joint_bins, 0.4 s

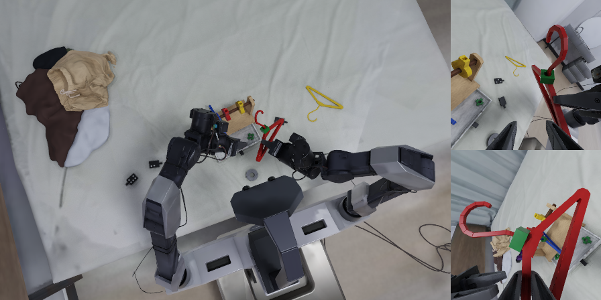R joints 58 78 -42 -14 -29 76, 287 -96 343, 69 43 -58, -35 -50 -79, 9. L joints -41 112 -109 45 -31 -3, 316 -22 344, -13 -76 -64, -62 -44 65, 32. Camera 173 82 1302, 14 -5 -99, -34 -94 0

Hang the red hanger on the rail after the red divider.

108 160 129 95 131 131 0 116 144 142 98 146 103 86
